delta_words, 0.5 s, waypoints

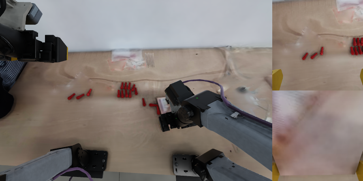R 155 536 98, 0 100 1, 98 0 20, 87. L -261 255 237, 2 89 46, 100 0 -5, 93. Camera 555, -2 90 43, 100 2 0

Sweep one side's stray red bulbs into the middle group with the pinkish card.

R left 7 up 32 near 2 ccw 14 close 15 L right 0
